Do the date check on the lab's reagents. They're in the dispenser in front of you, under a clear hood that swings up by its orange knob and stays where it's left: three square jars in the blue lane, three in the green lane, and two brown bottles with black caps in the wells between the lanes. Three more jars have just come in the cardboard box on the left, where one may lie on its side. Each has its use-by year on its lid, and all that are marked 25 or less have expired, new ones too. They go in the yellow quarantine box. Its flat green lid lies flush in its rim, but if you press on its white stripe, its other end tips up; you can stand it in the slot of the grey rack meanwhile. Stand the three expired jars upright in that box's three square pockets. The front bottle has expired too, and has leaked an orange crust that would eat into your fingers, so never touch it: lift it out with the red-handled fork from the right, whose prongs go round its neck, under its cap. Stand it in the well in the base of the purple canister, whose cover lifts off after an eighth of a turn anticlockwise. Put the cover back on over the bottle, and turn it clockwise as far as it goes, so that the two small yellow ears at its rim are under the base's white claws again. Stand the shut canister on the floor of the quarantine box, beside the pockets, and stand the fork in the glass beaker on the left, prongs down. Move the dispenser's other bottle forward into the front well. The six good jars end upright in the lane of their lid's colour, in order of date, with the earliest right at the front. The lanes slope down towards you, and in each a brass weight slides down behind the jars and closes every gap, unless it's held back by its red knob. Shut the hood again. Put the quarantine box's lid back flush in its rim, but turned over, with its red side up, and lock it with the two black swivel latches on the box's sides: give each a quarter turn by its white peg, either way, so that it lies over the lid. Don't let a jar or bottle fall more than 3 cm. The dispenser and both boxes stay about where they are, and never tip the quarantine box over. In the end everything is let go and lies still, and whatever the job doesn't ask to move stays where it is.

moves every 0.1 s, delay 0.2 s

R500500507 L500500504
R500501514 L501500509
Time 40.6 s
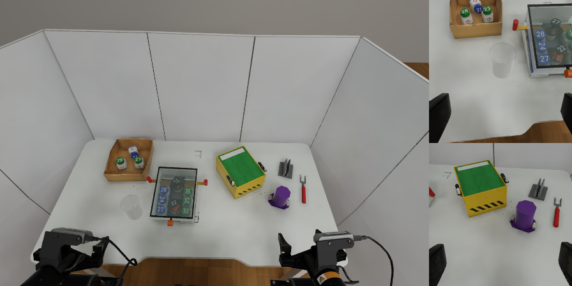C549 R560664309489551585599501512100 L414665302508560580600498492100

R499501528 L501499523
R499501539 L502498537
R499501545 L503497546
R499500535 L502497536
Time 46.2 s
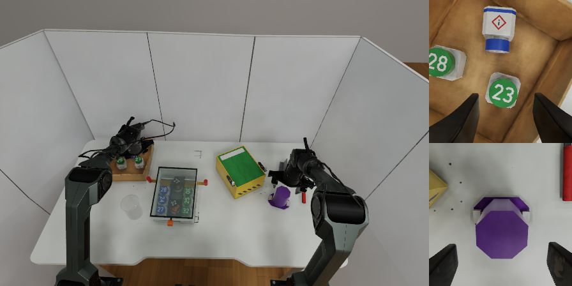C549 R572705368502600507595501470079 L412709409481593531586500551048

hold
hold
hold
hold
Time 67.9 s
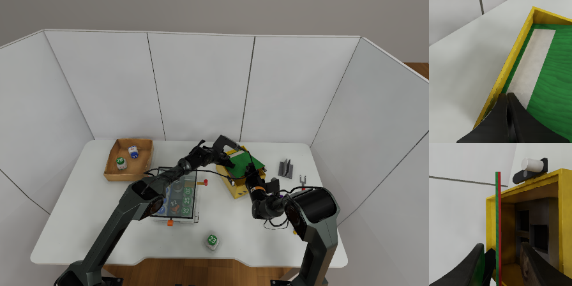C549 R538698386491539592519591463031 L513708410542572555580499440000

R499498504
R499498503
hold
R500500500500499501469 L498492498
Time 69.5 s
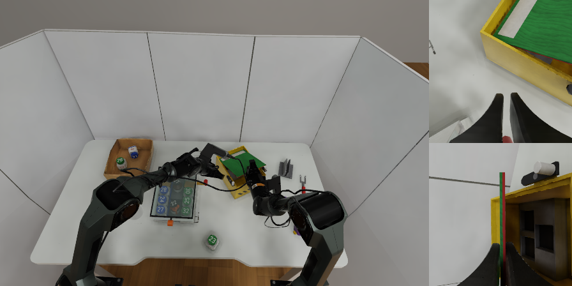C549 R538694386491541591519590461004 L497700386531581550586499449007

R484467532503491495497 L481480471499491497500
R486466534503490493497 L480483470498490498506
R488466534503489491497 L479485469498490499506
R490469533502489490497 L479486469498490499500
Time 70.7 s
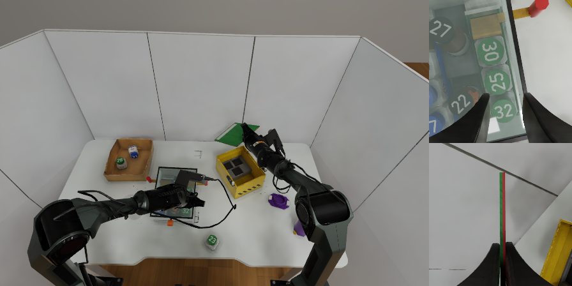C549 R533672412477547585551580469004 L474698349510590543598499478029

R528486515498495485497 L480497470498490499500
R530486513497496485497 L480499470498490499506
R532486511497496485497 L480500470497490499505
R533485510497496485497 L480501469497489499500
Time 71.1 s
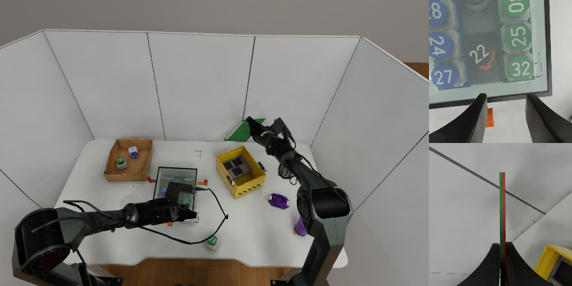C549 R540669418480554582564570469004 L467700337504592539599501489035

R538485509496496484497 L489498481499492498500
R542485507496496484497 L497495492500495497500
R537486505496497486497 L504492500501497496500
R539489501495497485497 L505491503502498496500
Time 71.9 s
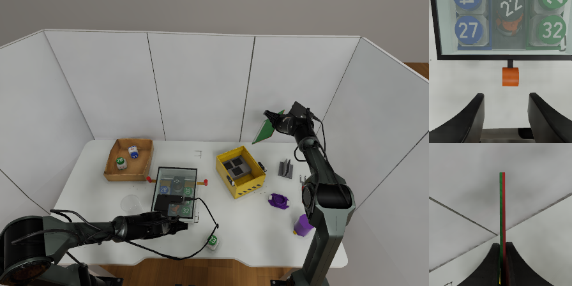C549 R564665422492569572585542468004 L460702327499593536600502498039

R534511488486496486497 L504496502
R535516485484496486497 L503497502
R531517483484496488497 L501498501
R526515484486495490497
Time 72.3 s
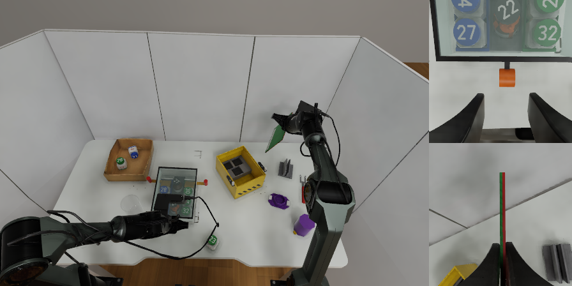C549 R575670418501580559592523467004 L461701328500593537600500499039

R521511486488496492497
R514503492494497494497
R511501494495498495497
R511499495496499496497
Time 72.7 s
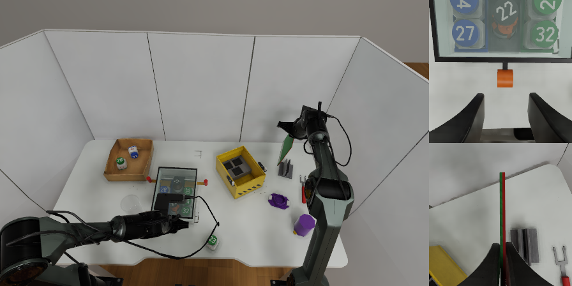C549 R581676414505588547594511469004 L461700328501593537600500499039

R511500494496499496497
R511500494496499497497
R510500495497499497497
R509499495497499497497
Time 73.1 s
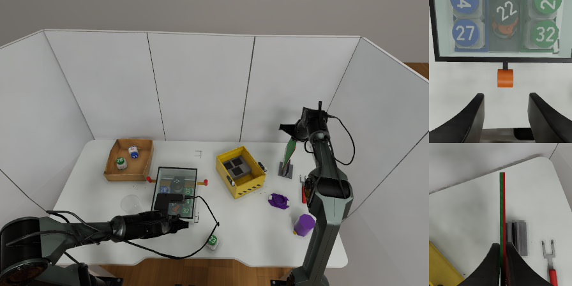C549 R584678411508591541595505470004 L461700328501593537600500499039

R509499495497499497497
R509498496497499497497
R507497498
R505495499
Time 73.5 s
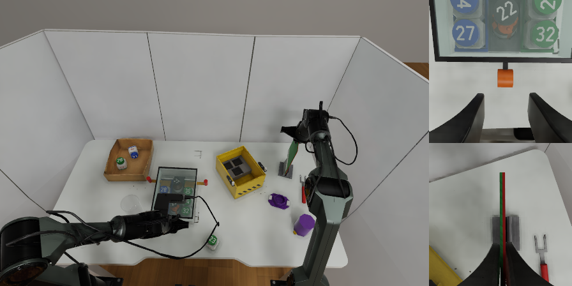C549 R586680410509593537596502472004 L461700328501593537600500499039

R504494500
R503494501
R503494501
R503494501
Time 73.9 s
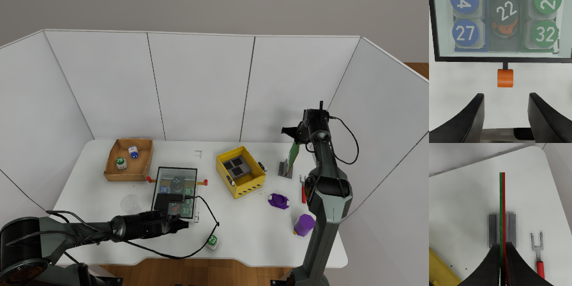C549 R587680409509593535596501472004 L461700328501593537600500499039

R503495500
R502496500
R501497500
R500497500
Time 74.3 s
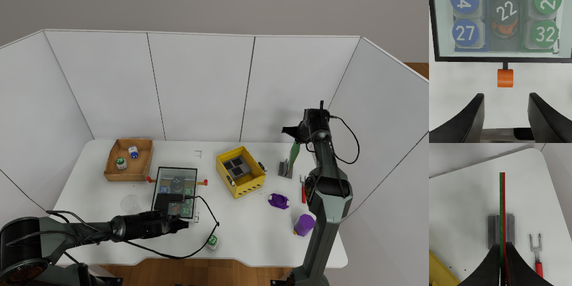C549 R587679410510593536596500472004 L461700328501593537600500499039

R500497500
R500498500
R500498500
R500498500
R500498500
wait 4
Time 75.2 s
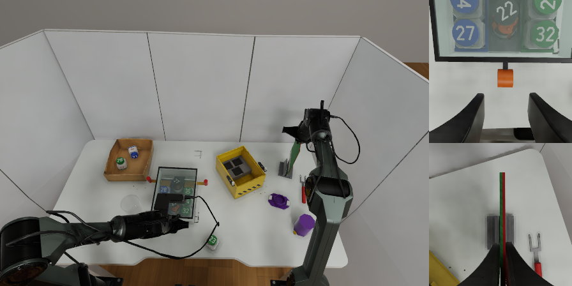C549 R588679410510593536596500472004 L461700328501593537600500499039

hold
R499504501 L501513507
R499507502 L503527514501501500500
R498510502499499501497 L503534518
R498513502 L503532515
R499517501 L502526511
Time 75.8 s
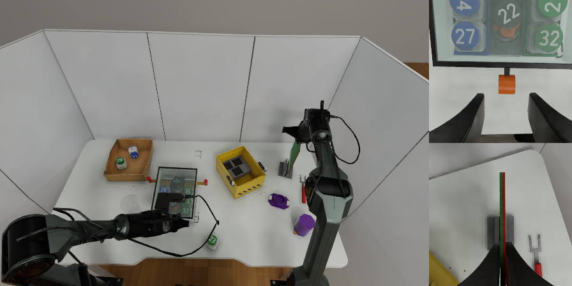C549 R588679410510592537596500472004 L461704330500593537600500500039

R499521502 L501517505
R499523502498500501497 L500511502
R498523502497500501497 L499507499
R498525502497501502497 L499507499
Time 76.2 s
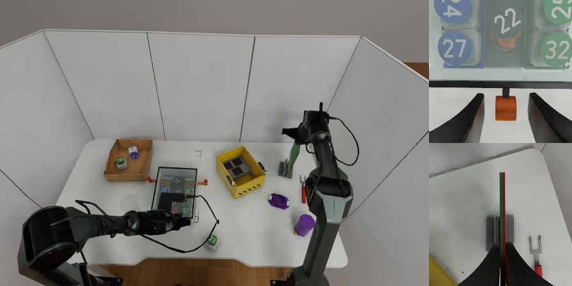C549 R588682410510592537596500473004 L461710334501592538600500499039

R498526501496501502497 L499507498
R499525501496501502497 L499506498
R499525502496501502497 L500505499
R499525502495500502497 L500503499
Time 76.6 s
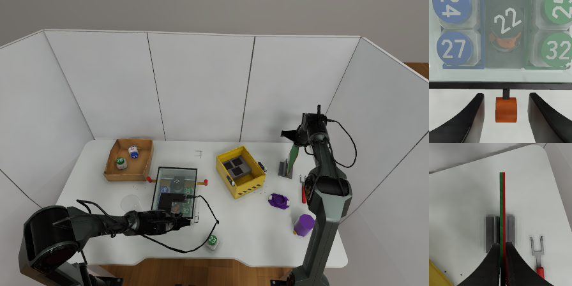C549 R588686410510593535596500473004 L461711334501593538600500499039

R499520502496500502497 L500502500500500499461
R499514501 L500500500500500499461
R499509500 L500500500500500500475
R499507500 L500499500500500500483
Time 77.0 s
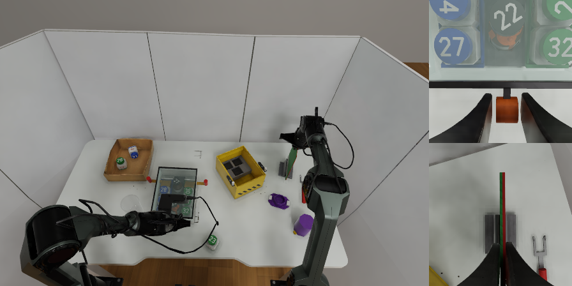C549 R588691411509594532596500473004 L461712333501593538600500498021

R499507500 L500499500500500500483
R499508499 L500499500500500500483
R498507499 L500494498
R498505499 L500488496501501500490
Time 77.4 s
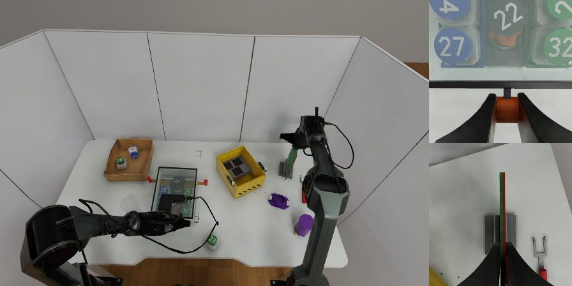C549 R588691411509594532596500473004 L461712333501593538600500498018

R499503499 L500477496502501500490
L500467495504501500490
R499500500501500500525 L499457497505501500490
R500500500500500500525 L499451499506500500490
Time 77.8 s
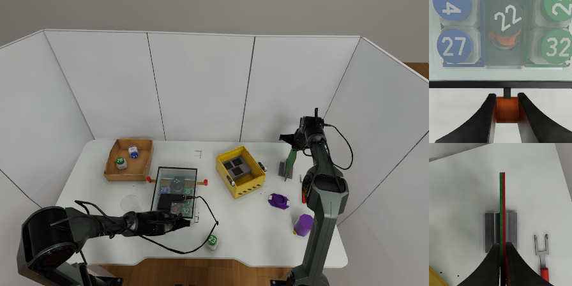C549 R588693411508595531596500473004 L461710333501592538600499498018

R500500500500500500518 L500454500505501501490
R497480493500500500514 L500448505506500500490
R494461486500500500512 L499442510507500500490
R502450471500499500507 L499435516508500500490
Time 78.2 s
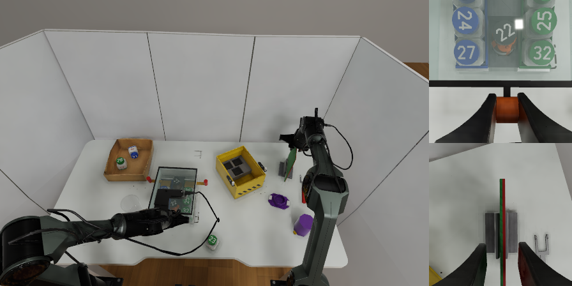C549 R588693411508595530596500473030 L461698332501590543600499498018

R510447460 L499433522509500500490
R513471455 L501437526509501500490
R512496454499499500500 L502442528509501499490
R508511462 L501451526508501499490
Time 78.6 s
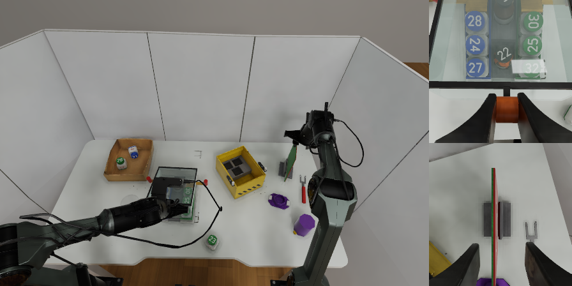C549 R590677400508595532596501473040 L461680337500588547600500499018

R505518467500498500500 L502455529508501499490
R504520469 L502457531508501499490
R504523468502498499500 L502459533508501499490
R504516477 L502468527507501499490
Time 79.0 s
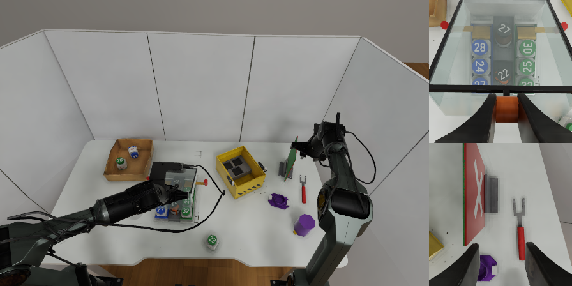C549 R592682388507595529597500474040 L461670342500586551600500499018

R505519480 L503470529507501499490
R506523480502498499500 L503469533507501499490
R506528478 L503467537507501499490
R508534483 L504469541507501499490
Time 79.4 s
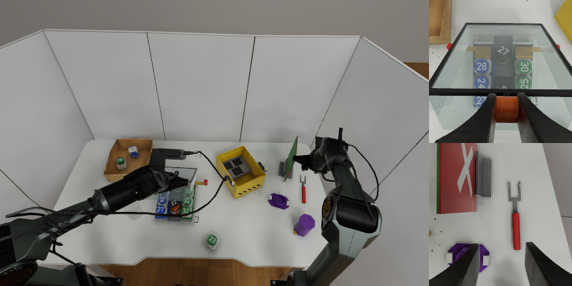C549 R594690378507595530597500476040 L461660350501584554600500499018

R509537489 L504471542507502499490
R510537494502498500500 L504474541507502499490
R511541498 L504478541506501499490
R511545500 L504481541506501500490
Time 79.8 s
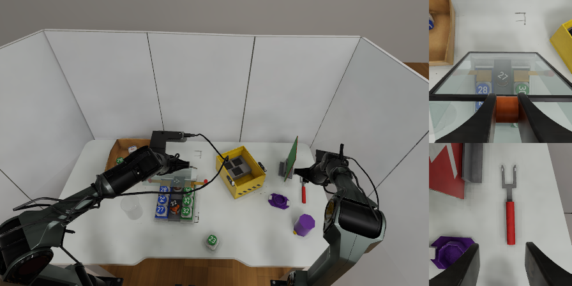C549 R596699374507595531597500477040 L462653360501581558600500499018

R511547501499499500500 L504483542506501500490
R507535500 L504489530504501500490
R503520499 L504491533505501500490
R501509499 L505491539505501500490
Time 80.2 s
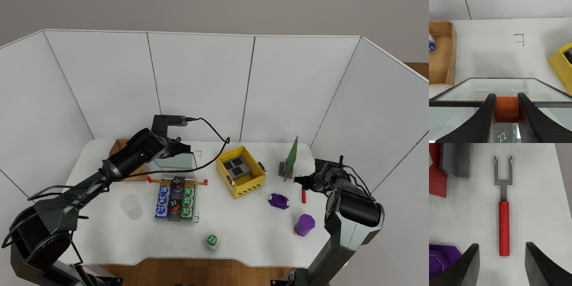C549 R600713374506595531598501479040 L462648372501579562600499499018

R500505499 L505491540505501499490
R500505498 L505495542505501499490
R500504498 L505497540505502500490
R499505498 L505498538505502500490
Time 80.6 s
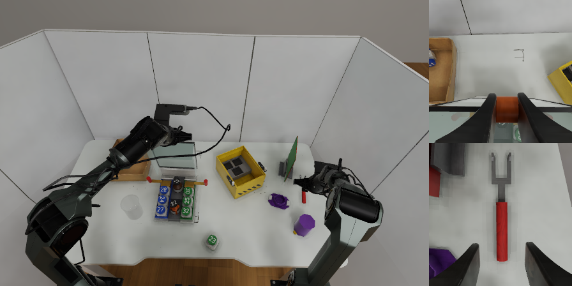C549 R600715374506595532598500479040 L462646382501577564600499499018

R499504498 L505499530504501500490
R499503498 L504501524503501500490
R500502499 L504501520
L503502518
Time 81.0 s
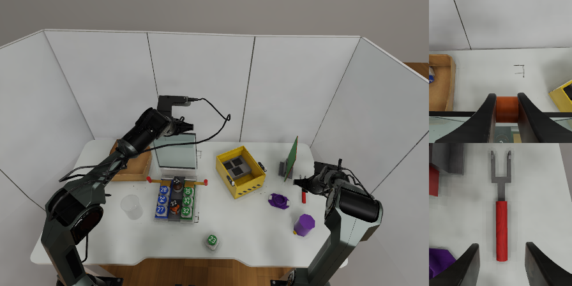C549 R600716374506595531598500479040 L463646393501574567600499499018

L503502516502501500490
L503501512
L503501511
L503502512502501500490
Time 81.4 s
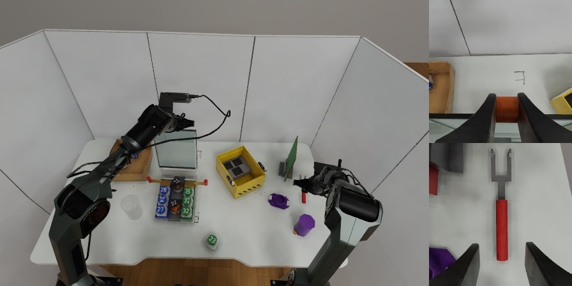C549 R600716373506595531598501479040 L463646398501573568600499499018

L503502512
L503502512
L503501509
L503501506
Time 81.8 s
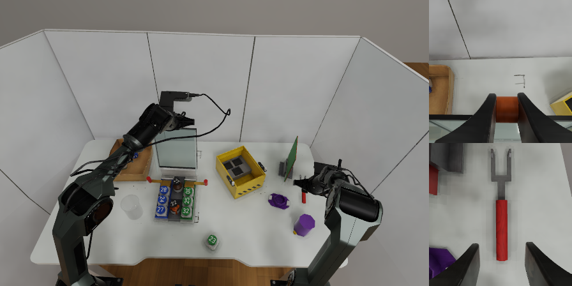C549 R600716373506595531598500479040 L463647400501573569600499499018

L502500504
L502500503
L503500503
L502500502
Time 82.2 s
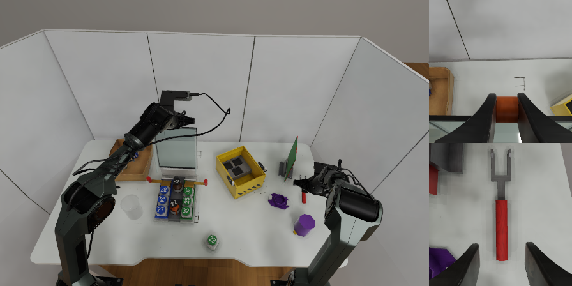C549 R600716373506595531598500479040 L463647402501572569600499499018

L502500502
hold
L502500500
hold
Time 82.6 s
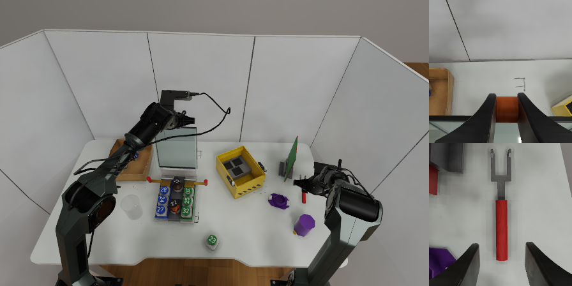C549 R600716373506595531598500479040 L463647402501572569600499499018

hold
R500515500501500500494
R500530501501500500494
R500539501 L500499500
R500532501 L500499500501501500522
R501522501 L500500500501501500522
